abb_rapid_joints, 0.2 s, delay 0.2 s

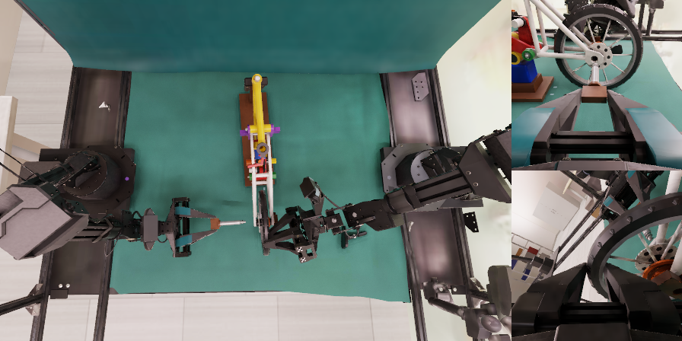R joints 24 12 46 11 -50 49, -175 -15 145, -27 95 -18, 61 2 -80, 17. L joints -49 29 61 -52 -90 1, -134 128 86, 7 -100 0, -100 -7 -2, 27. Camera -150 25 793, 22 -2 -97, 0 -100 2
T_ROB_R: MoveAbsJ [23.6,12.5,46.3,11.2,-49.6,48.5], vmax, fine, tool0;
T_ROB_R: g_MoveTo 16.8;
T_ROB_L: MoveAbsJ [-48.6,29.3,60.5,-52.0,-89.8,1.3], vmax, fine, tool0;
T_ROB_L: g_MoveTo 27.3;

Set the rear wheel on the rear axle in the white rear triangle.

T_ROB_R: MoveAbsJ [22.3,12.3,46.8,9.6,-49.8,49.5], vmax, fine, tool0;
T_ROB_R: g_MoveTo 0.0;
T_ROB_L: g_MoveTo 0.0;
